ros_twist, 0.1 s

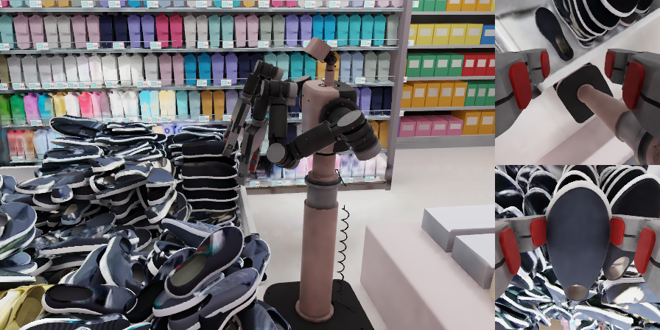R 430 -161 377, 36 -2 -93, 1 100 -2, 68. L 357 107 356, 12 -34 -93, -54 -81 23, 85. Camera 525 1774 1015, -10 -93 -34, -99 10 0

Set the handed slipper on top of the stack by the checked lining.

right_twist: {linear: {x: 0.014, y: 0.004, z: -0.036}, angular: {x: 0.00, y: 0.00, z: 0.00}}
right_gripper: {position: 0.028}
left_twist: {linear: {x: 0.000, y: 0.000, z: 0.000}, angular: {x: 0.00, y: 0.00, z: 0.00}}
left_gripper: {position: 0.086}
